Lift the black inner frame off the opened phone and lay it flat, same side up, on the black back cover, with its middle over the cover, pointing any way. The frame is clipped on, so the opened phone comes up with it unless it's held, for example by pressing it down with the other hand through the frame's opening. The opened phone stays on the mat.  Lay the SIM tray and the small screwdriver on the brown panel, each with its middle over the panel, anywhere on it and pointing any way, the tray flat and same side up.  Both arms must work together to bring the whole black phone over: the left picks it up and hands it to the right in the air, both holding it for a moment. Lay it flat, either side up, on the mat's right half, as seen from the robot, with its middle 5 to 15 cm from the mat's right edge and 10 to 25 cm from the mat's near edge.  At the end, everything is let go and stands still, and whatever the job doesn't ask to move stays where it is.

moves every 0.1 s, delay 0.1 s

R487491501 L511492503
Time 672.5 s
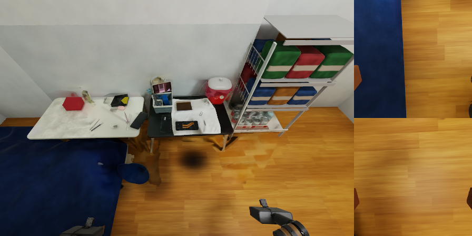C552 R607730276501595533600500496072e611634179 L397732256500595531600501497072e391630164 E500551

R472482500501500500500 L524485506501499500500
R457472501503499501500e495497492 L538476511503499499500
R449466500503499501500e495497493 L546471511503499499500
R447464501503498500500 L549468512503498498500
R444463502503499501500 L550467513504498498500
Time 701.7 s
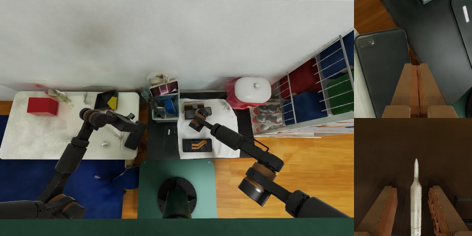C578 R528722307497597524599499515020e570612235 L444696283540592500579466450000e400625208 E500578

L517534527
L516535527
L515534523
L509527514
L504521507
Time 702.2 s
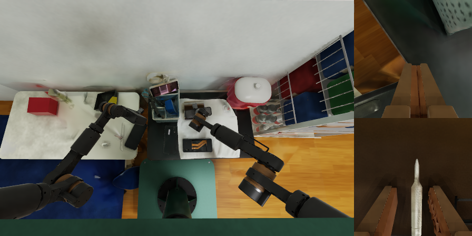C578 R528722307497597524599499515020e570612235 L452714295541591500579465449000e404623223 E500578

L501518502
L500515501
L500508500
hold
hold
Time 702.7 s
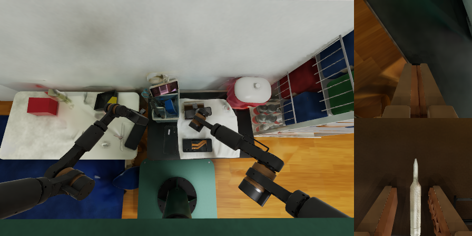C578 R528722307497597524599499515020e570612235 L452722295541591500579465449000e405622227 E500578

hold
L497499493
L493500485
L495502479
L498501478
L499501477
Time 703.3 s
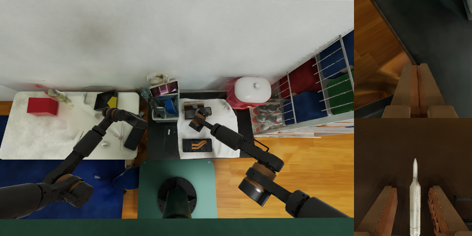C578 R528722307497597524599499515020e570612235 L451721290541591500579465449000e404623221 E500578

L499501477
L499501477
L499501477
L498501479
L497501481
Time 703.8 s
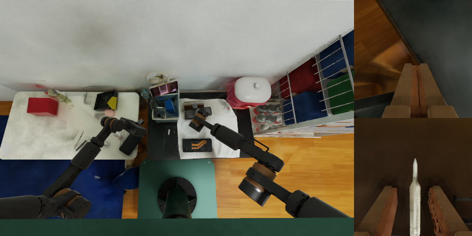C578 R528722307497597524599499515020e570612235 L450721279541591500579465449000e403625210 E500578

L498497487
L499493493
L500481497502500504514
L500470497504501508507
L503479490507502516513
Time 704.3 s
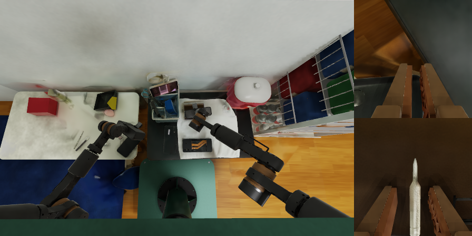C578 R528722307497597524599499515020e570612235 L448716274536593501580470448006e404625201 E500578

L502492485511502524510
L505496480512502526519
L505496480512502526513
L506496480511502526519
L505495481511502526514
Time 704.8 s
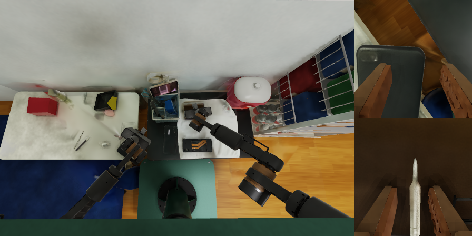C578 R528722307497597524599499515020e570612235 L448710268491597523581520444034e417622187 E500578

L504495482511503525519
L503496483511503525512
L503496488508502520511
L503497492506502514506
L501498497504501506500
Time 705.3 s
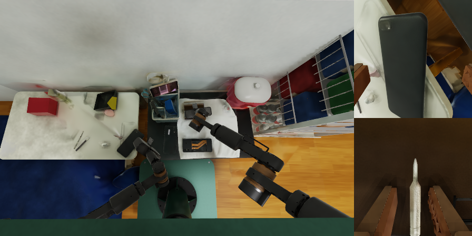C578 R528722307497597524599499515020e570612235 L448708260453579540560562449061e428619186 E500578

hold
hold
hold
hold
R500486499 L495512509499497501500
R501472497 L490524519499494501500
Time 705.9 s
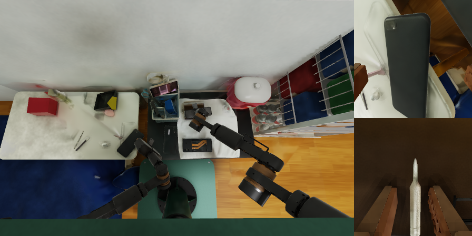C578 R528720307497597524599499515020e571613234 L448709260450577541558564451063e429619188 E500578

R505464485498508508500 L487525522500496500500
R510461474496517516500 L485524519
R515465466494523520506 L485519514
R516469463492526523506 L486514513
R517471461492527524506 L489512510
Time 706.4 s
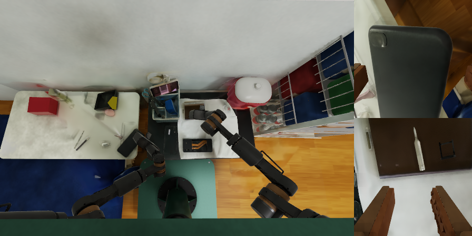C578 R531702295479596520596524488024e584621214 L442721268449577539560564453063e429621201 E500578

R517470461492527524500 L490510509
R517471460492526523505 L494505505500499500495
R518470461492527523500 L498501502500499500495
R517470461492527523506 L500500501500500500494
R517470462492527523500 L500500500500500500494
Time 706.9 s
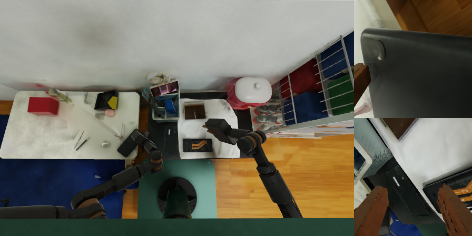C578 R540685275449582525559555441034e590619181 L438724271448577538561564453058e428621205 E500578

R517471463492526523505 L500500500500500500494
R517473463493525522500 L500500500500500500494
R513480471494519516500e489473458 L500500500500500500494
R510486479495513511500e489479472 L500500501500500500494
R504492490498507506500 L500500500500500500494
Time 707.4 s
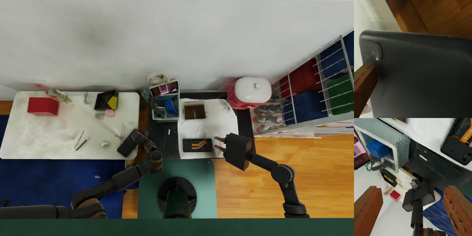C578 R547672258435564541507558419039e587607154 L438724271448577538560564453049e428621205 E500578

R502499497 L500500500500500500494
L500500500500500500494
L500500500500500500494
L500500500500500500494
L500500500500500500494
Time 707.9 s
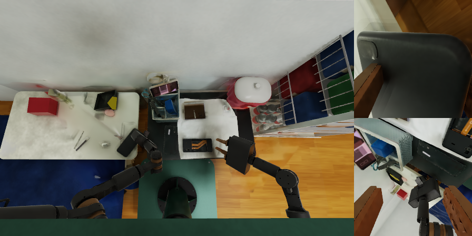C578 R548671256435563542502558418039e586604151 L438724271448576538561564453041e428621205 E500578

L500500500500500500495
L500500500500500500507
hold
L501499500501501501490
L501497499
